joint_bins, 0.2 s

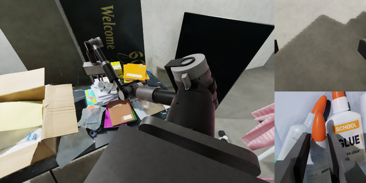R joints 149 -68 -72 -57 -15 109 25, 674 -677 157, 6 -21 -98, -86 -51 6, 15. L joints -96 -99 81 -43 27 0 -15, 648 408 -288, 75 -1 -66, 0 -100 2, 82. Torso joints 547. Base. Head -66 41. Camera 97 -70 741, 31 -68 -66, -91 -42 0

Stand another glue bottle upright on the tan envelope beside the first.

127 127 128 112 132 136 121 0 128 128 128 128 128 128 128 255 128 128 128 128 128 128
